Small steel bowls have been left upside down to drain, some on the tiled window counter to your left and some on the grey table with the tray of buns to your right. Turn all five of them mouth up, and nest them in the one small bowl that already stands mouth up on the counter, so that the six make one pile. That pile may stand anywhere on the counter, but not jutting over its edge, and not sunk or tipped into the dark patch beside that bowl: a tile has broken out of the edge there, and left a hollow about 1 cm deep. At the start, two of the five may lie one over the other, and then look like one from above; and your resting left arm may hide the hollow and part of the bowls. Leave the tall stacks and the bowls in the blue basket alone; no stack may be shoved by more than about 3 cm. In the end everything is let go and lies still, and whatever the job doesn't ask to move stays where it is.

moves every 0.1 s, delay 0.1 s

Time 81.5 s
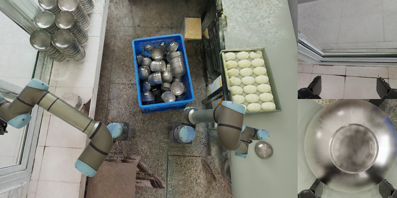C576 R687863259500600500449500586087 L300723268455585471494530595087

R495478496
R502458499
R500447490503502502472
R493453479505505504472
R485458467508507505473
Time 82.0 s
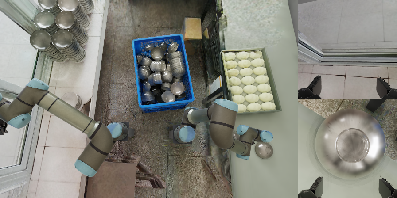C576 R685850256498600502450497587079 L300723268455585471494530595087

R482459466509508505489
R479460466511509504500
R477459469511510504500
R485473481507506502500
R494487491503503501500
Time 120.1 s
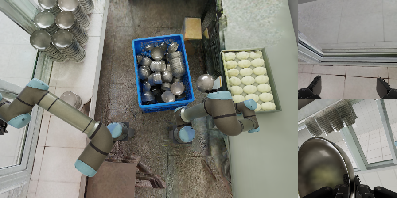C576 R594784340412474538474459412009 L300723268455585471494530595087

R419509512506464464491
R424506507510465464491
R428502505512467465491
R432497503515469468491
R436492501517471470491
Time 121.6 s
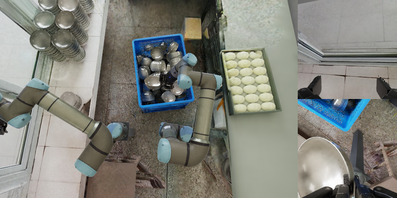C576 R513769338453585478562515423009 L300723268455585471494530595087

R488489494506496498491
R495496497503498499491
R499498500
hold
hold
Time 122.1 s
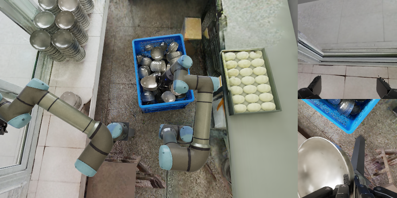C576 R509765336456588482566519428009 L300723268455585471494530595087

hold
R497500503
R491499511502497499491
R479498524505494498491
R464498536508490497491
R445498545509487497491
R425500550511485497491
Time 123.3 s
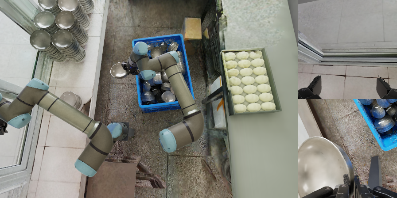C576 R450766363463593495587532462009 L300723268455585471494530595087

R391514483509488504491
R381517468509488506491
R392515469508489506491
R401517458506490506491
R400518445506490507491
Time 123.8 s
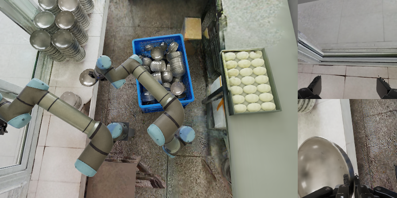C576 R399773353456590501589544484009 L300723268455585471494530595087

R409516449505491506491
R426517448504492506491
R435514448504493506491
R425519435504492507491
R455512458502495504491
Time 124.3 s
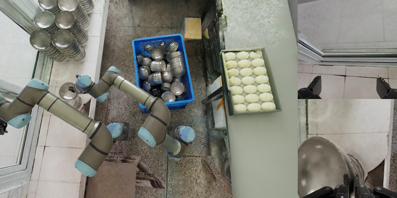C576 R362780328447585501585553499009 L300723268455585471494530595087

R480506481
R495502496
hold
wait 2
R500512500500501499491
R501532500500502497491
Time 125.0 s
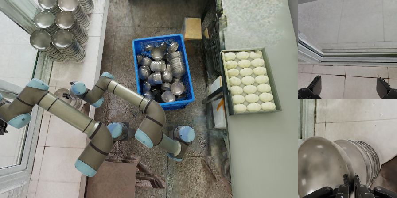C576 R354782320445583500583555503009 L300723268455585471494530595087

R501542499500503496491
R501528498
R500510499
hold
hold
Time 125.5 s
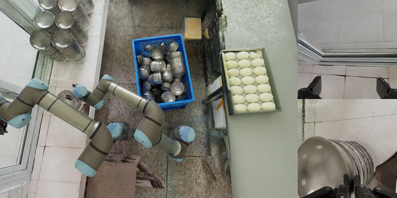C576 R354793320448585502585552500009 L300723268455585471494530595087

hold
R502498500500500500536
R503496500500500500536
R505491500500500500536
R506485500500500501525
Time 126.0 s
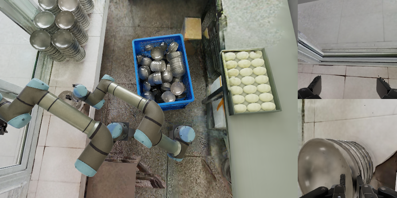C576 R354793320448585502585552500026 L300723268455585471494530595087

R508478500500500501513
R510473499
R511459500500500500540
R511447500500500500540
R507436501500500500540
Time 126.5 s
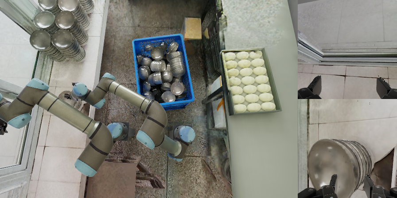C576 R358782320447585501585553500052 L300723268455585471494530595087

R504435500500500500529
R501456500501500500516
R501482500
hold
hold
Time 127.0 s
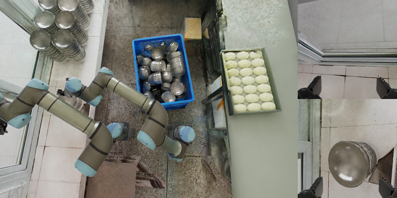C576 R359762320448585502585552500087 L300723268455585471494530595087

hold
hold
hold
hold
hold
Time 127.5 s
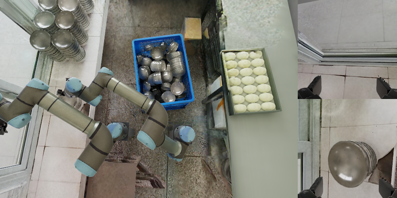C576 R359763320448585502585552500087 L300723268455585471494530595087

hold
hold
hold
hold
hold
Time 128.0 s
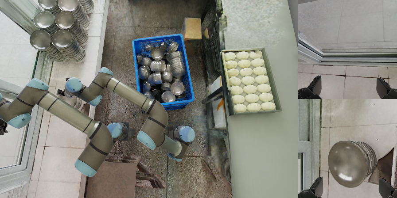C576 R359763320448585502585552501087 L300723268455585471494530595087

hold
hold
hold
hold
hold
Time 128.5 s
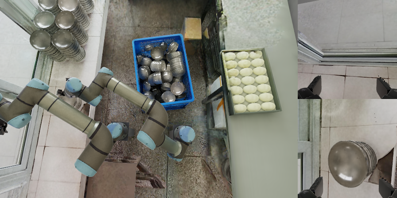C576 R359762320448585502585552501087 L300723268455585471494530595087

done
